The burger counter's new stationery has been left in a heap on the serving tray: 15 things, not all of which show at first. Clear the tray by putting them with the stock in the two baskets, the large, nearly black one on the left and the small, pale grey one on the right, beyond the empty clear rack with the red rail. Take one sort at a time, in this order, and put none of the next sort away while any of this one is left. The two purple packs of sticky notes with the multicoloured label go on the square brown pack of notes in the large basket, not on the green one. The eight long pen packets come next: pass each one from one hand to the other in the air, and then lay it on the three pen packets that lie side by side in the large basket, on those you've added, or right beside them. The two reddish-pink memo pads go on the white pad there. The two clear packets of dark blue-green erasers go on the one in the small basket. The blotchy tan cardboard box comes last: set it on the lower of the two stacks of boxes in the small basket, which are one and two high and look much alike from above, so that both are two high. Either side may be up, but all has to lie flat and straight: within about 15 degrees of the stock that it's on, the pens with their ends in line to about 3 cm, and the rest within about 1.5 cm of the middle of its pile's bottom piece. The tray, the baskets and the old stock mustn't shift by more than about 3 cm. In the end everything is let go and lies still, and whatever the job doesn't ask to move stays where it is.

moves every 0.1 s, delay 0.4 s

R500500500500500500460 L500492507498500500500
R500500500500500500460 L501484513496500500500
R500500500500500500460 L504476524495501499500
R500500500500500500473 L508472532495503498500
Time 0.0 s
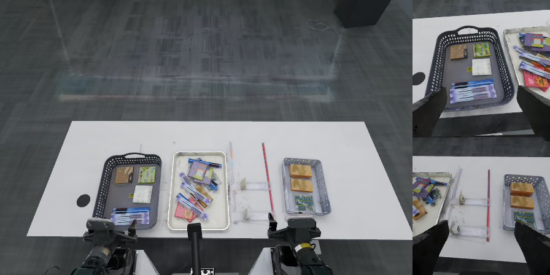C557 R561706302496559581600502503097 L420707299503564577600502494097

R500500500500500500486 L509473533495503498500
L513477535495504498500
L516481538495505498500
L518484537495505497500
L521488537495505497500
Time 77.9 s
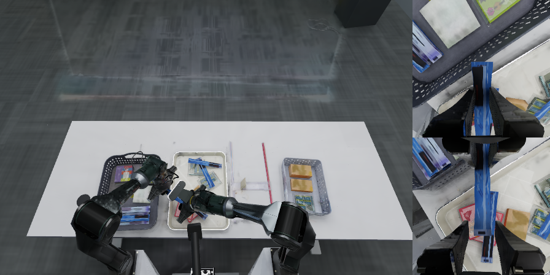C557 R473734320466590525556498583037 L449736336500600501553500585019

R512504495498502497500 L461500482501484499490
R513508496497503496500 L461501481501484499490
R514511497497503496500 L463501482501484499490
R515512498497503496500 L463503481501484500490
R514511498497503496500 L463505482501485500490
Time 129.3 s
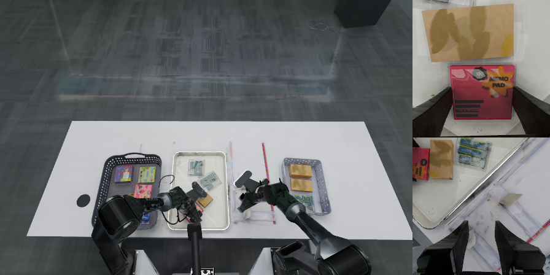C557 R532732328474593527570499571037 L477755321511599509567499426079

L500490504
L501492505
L501492505
L501492505
L501494504
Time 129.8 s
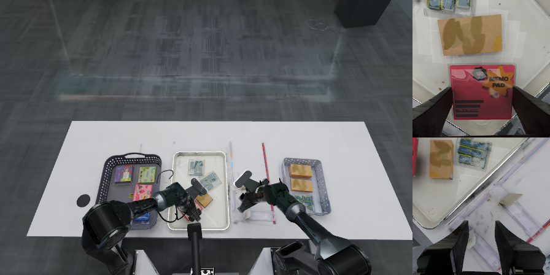C557 R532732328474593527570499571037 L476746321510599507566499425079

L500496503
L500498502
hold
hold
hold
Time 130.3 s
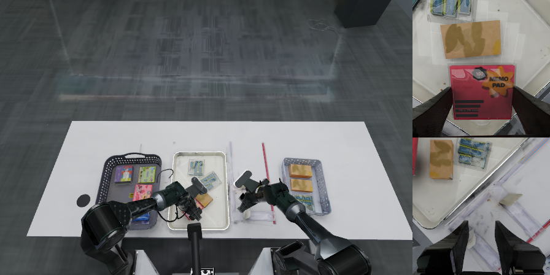C557 R532732328474593527570499571037 L477744321512599508566498425079

hold
hold
hold
R496500503500499500540 L495498501500501500500
R492501506500497499540 L491497502500503500500
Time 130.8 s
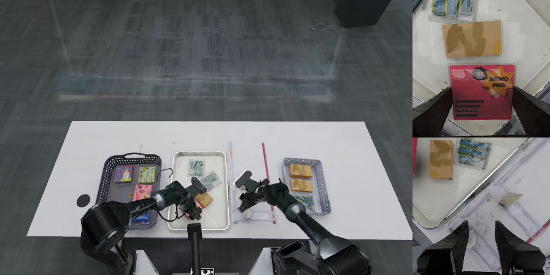C557 R532732328474593527570499571037 L477744322511599508567499425079

R483502514501494499534 L479492505500508501500
R475501522502491500515 L469488506500512501500
R471501527503489500505 L462487505499514501500
R469501527503488500500 L460488504498515501500
R468501526502488501500 L460489504498516501500
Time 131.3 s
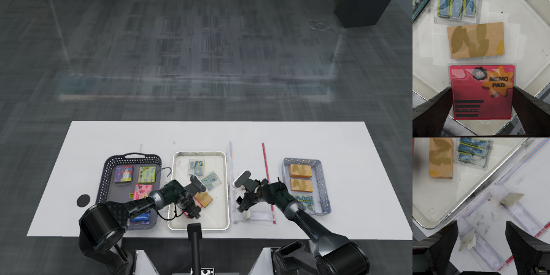C557 R532733328475593525569499572075 L476742324512599510565500424079

R468501525502488501500 L461490504498516501500
R468501525502488501500 L461493505498516500500
R468501525502487500500 L460496505498516500500
R469501525502488500500 L460498506498516500500
R469501524501487500500 L461500506498516500500
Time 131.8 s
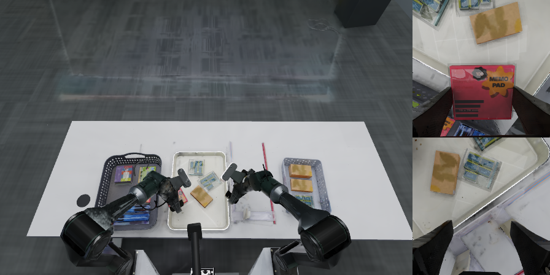C557 R521735338472593522558498581084 L460735329513599509550501413079

R469501522500487500500 L461502506498516500500
R469501521500487500500 L462502508499516499500
R468502521500487500500 L464510509499516499500
R468502521500487500500 L466518509498517499500
R470502520500488500500 L469521509498517499500
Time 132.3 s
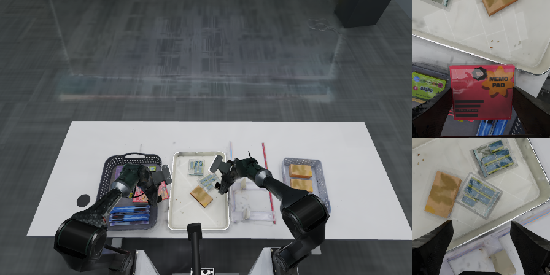C557 R509738349469593519544497590084 L442733334513599505531501405079

R470501520500488499500 L477530508499514498500
R471501519500488499500 L484535506500511498500
R473500517500488499500 L490537505500509498500
R481500512501490499500 L494532501499506499500
R484499510501491499500 L498523498498503499500
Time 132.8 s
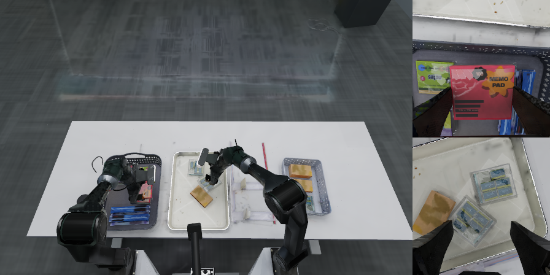C557 R497740359466593514529496596084 L427737337514599500509499400079

R485499510500492499500 L501517496
R485498509500493499500 L503513495
R488498507500494499500 L503512495
R490498505501494499500 L503511494
R492497504501495499500 L503511494
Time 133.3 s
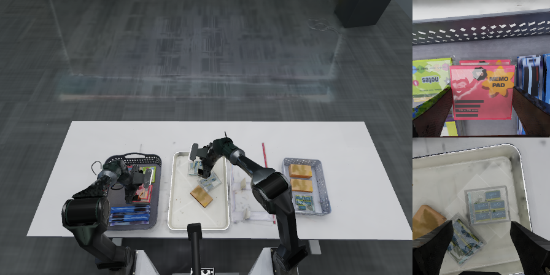C557 R488742366465593510517496598084 L422747341514599501497501400079

R492497504501495499500 L503511494
R492497504501495499500 L503510494
R492497504500495499500 L503510494
R494497502500496499500 L503509494
R497496500500497500500 L503508494
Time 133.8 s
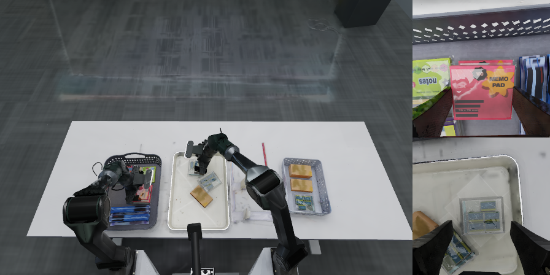C557 R483743370465593508511496599084 L422749341514599501497501400079

R499496498 L503507494
R499495498 L503507494
R499495498 L503506495
R499496498 L502504497
R499496499 L501502499
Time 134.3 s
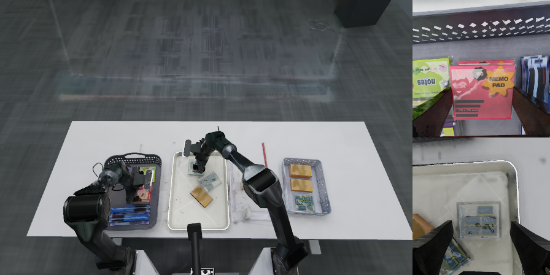C557 R482744371465594506508497600084 L422750341514599501498501400079

R499496499
R499496499
R499496500
R498496500
R499497500
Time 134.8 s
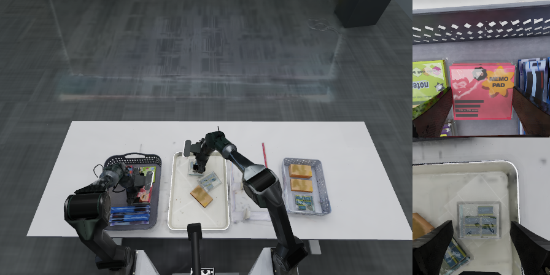C557 R482744371465594506507496600084 L423752339515599499499499400079

R499498501
hold
hold
hold
hold
R500508501501500501500 L500499500500500500514
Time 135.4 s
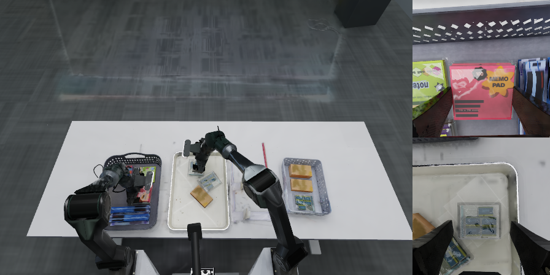C557 R481743371465593506506496600084 L423752339515599499498499400079

R500514502 L500499500500500500510
R500520501501500502500
R500523501501500503500
R501525501 L500484500
R501524501501500502500 L500471500
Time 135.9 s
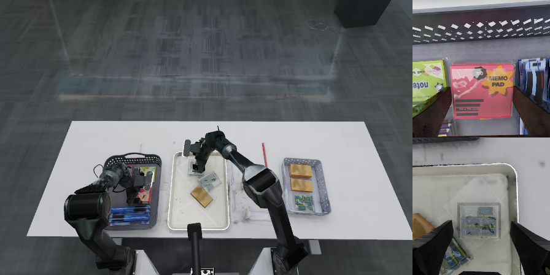C557 R481743371465593506506496600084 L423752339515599499498499400087

R502522501 L499464500
R502517502 L498472501
R503515502 L497476501
R503515502500501501500 L497477501
R503515501 L497477502
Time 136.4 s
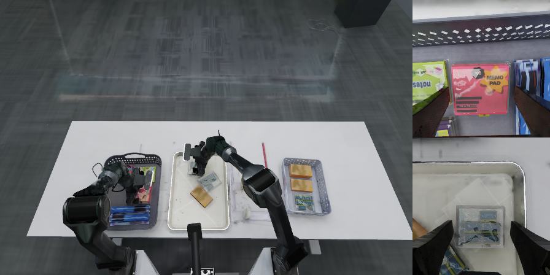C557 R480749370461592507504494600084 L423747339516599498498499400089

R504515501 L496479502
R504513501 L496482502
R504512502 L496484501
R504512502 L497485501
R504512502 L497485502
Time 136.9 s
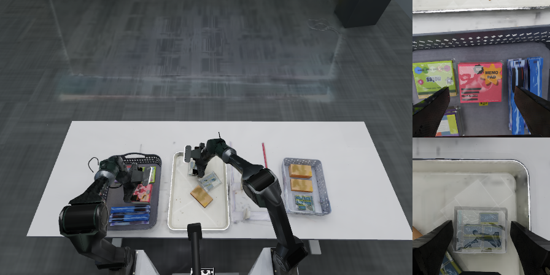C557 R479752371459591508504493600084 L424739339517599498498498400089

R504512502500501500500 L496485502
R504511501 L496487502
R505510501 L496490502
R505509501 L496493502
R505509502 L496494502
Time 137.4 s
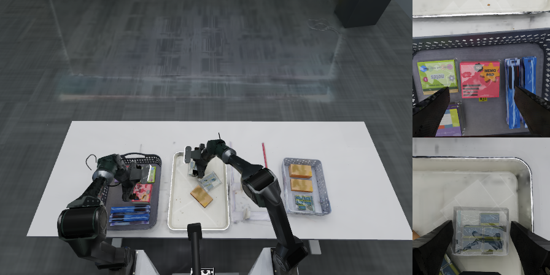C557 R479753371459591508504493600084 L424735339517599498498498400089

R504508502 L496494502
R503507501 L497495502
R502505500 L499497501
R501503500
hold
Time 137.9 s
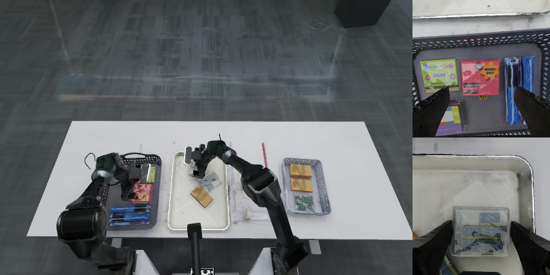C557 R480754371459591508504493600084 L423733339516599498498498400089

hold
hold
hold
R500499500500500500472
R500499500500500500472
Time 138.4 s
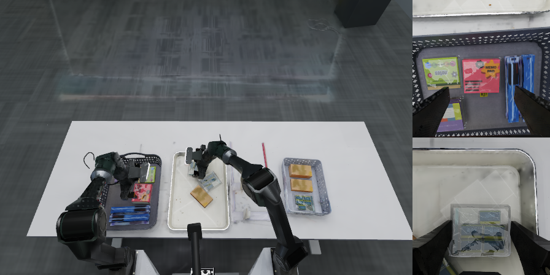C557 R480756371459591508505493600084 L423732339516599499498499400089

R500499500500500500484
R500499500500500500493
R500487499500500500494
R500475499500500500494
R500464498500500500504
R500455500
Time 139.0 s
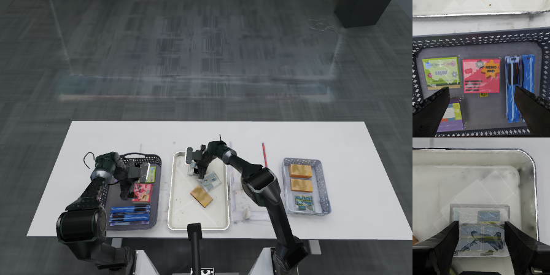C557 R480756371459591508505493600063 L423732339516599499498499400089

R500464501
R500477501
R500488501
R500491502
R500491502
R500492502
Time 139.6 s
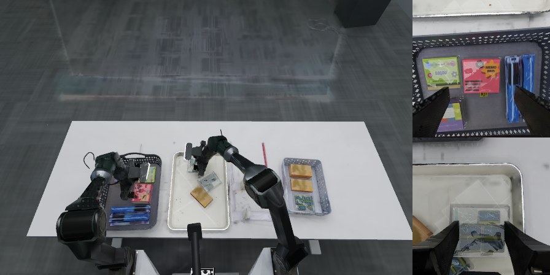C557 R480746370459591507505494600063 L423732339516599499498499400089

R499493501
R499494501
R499496501
hold
hold
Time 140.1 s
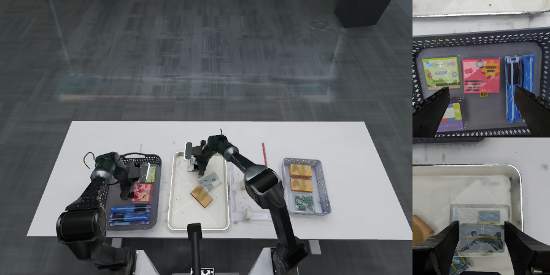C557 R481745370460591508505494600063 L423732339516599499498499400089

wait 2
R512497496499504500500
R524494492499509501500
R535492489499513501500
R539492490499516501500
R539492490499517501500
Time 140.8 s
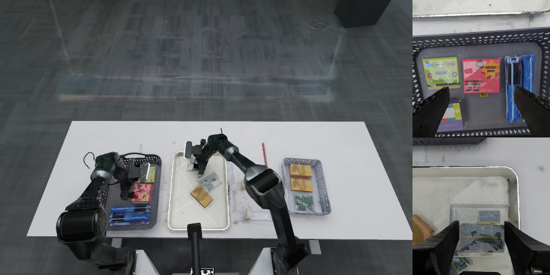C557 R481743371460591508505493600063 L423732339516599499498499400089

R539492489499517501500
R540492489500516500500
R541493489500516500500
R541493489500516500500
R542493488499516500500
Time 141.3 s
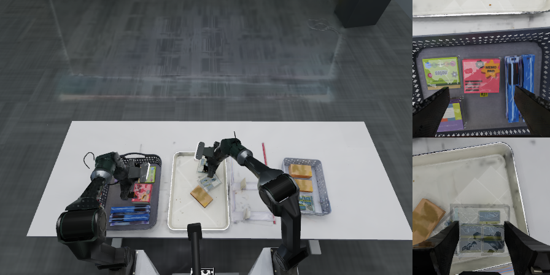C557 R495739365462591514522495597063 L423732339516599499498499400089

R541493488499516500500
R542494488499516500500
R542494488500516500500
R542495488500516500500
R542497488499516499500
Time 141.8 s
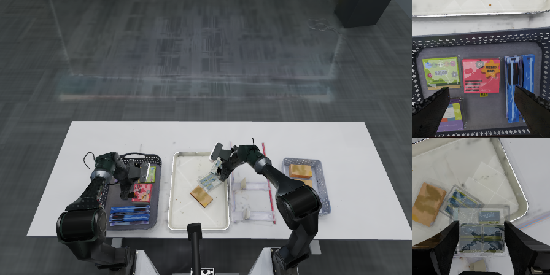C557 R511733360465591521543496590063 L423732339516599499498499400089

R543500487499516499500
R543501486499516499500
R543503485499515499500
R543504485499515500500
R543505485498515500500
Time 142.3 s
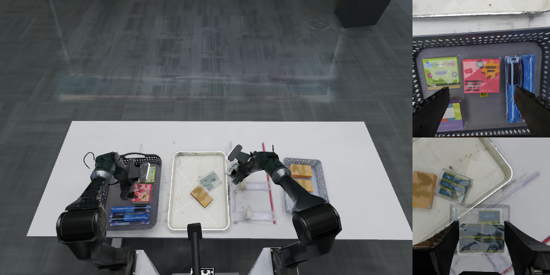C557 R528729354470591527562497579063 L423732339516599499498499400089

R543505485498515500500
R542505484498515500500
R540506483498515500500
R540506482498515501500
R540506482498515501500
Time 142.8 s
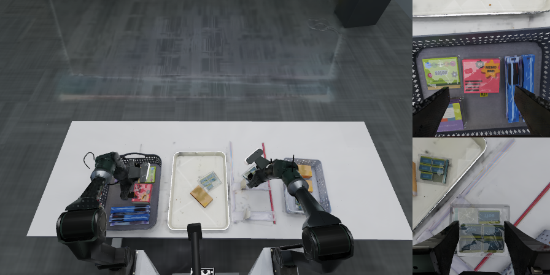C557 R546728349478592533577496563063 L423732339516599499498499400089

R540506482497514501500
R539505482497514501500
R539505482498514501500
R538506482498514501500
R538511483498515501500
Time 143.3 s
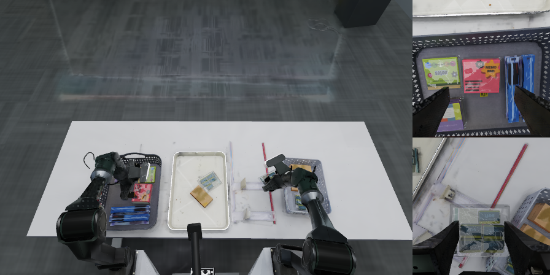C557 R564728343486592536590496544063 L423732339516599499498499400089

R537516484498515501500
R536518485498515501500
R534525487499515501500
R532532488499516501500
R529536489498515501500
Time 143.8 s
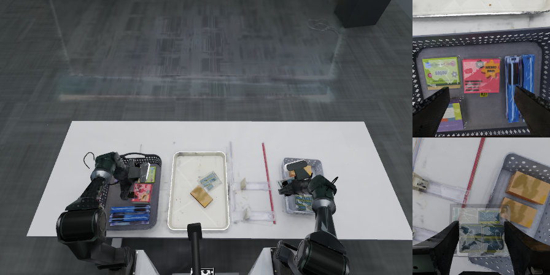C557 R581729336494593537597497524063 L423732339516599499498499400089

R519527493499511501500
R514526494499508501500
R512527495499507501500
R511529494498506501500
R509526494498506500500
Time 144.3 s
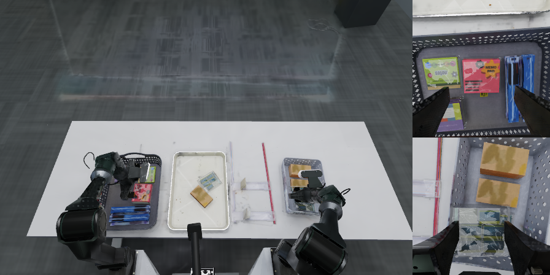C557 R594738332501593537600497503063 L423732339516599499498499400089

R507522494499505500500
R506519495499504501500
R504516495499503501500
R502515496
R499516495
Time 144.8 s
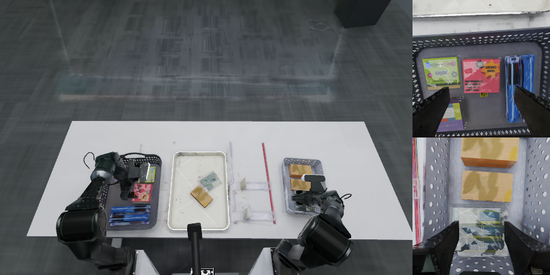C557 R599746330504593536600497495063 L423732339515599499498499400089

R499516495
R498516495
R499515495
R499512495
R499509495
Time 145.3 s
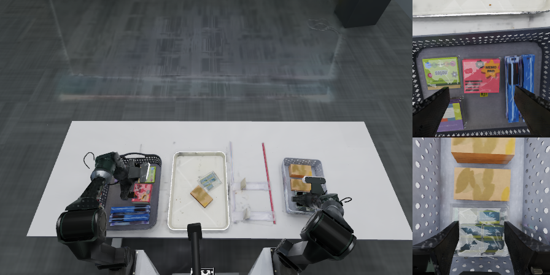C557 R600750330505593537600497492063 L423732339515599499498499400089

R498508495
R498508495
R498508495
R498506496
R499504497
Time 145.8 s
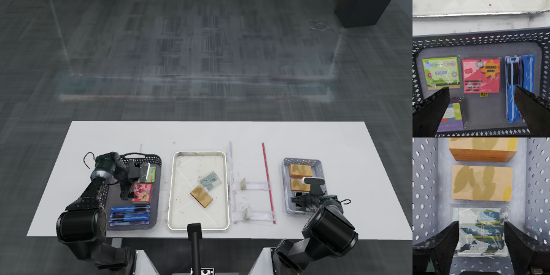C557 R600752331505593537600497492063 L423732339515599499498499400089

R499503497
R499503497
R498503498
R498502498
R498502498
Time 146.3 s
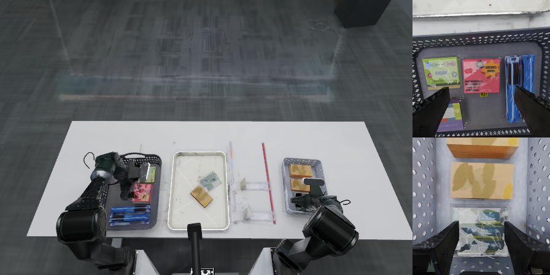C557 R600753330506593536600497492063 L423732339515599499498499400089

R498502498
R498502498
R498501498
R498501499
hold
R499501499499500501515
R500500499499500501515
R500500500500500500509
R501497502
R498476505501498499500
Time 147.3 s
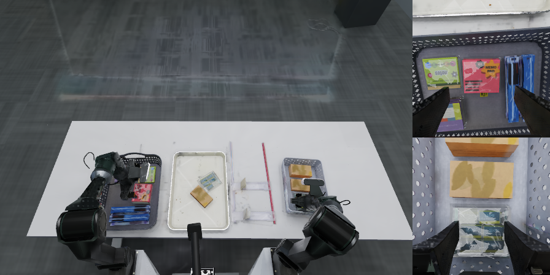C557 R601753330506593536600497491065 L423732339515599499498499400089

R494458507501497499500
R480447510501494498500
R467447512500491498500
R461459512499491498500
R460470512499492499500
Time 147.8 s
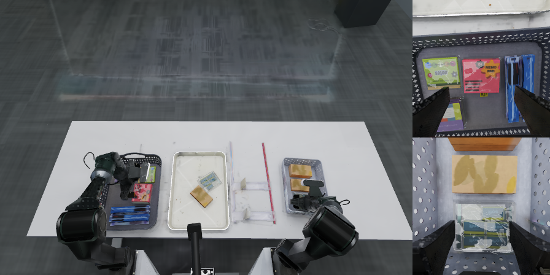C557 R599752328504594534600499491076 L423732339515599499498499400089

R462477512500493498500
R462482514502493498500
R461486515502493498500
R461489516503493499500
R460490517503493499500
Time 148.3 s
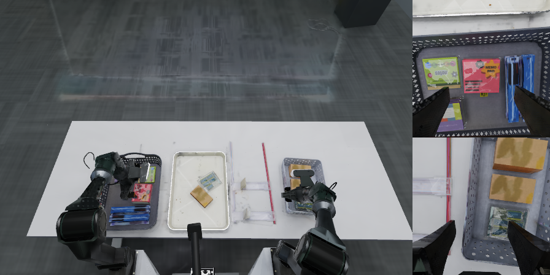C557 R584737331500595531600499503076 L423732339515599499498499400089

R459491517503493499500
R458491517502493499500
R457492517502493500500
R457493516501493500500
R457494515501493500500
